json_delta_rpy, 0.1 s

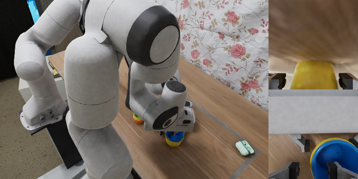R 316 -242 60, 0 1 -100, 77 -64 0, 39. L 359 -241 27, -53 -63 -57, 78 -63 -4, 76. Camera -117 -556 837, 45 55 -70, 78 -63 0

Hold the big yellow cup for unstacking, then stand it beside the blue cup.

{"right": {"position": {"x": -0.5, "y": 0.4, "z": -0.4}, "grip": 0.45}, "left": {"position": {"x": -0.8, "y": -0.4, "z": -0.4}, "rotation": {"roll": 0.0, "pitch": 0.0, "yaw": -0.2}, "grip": 0.99}}
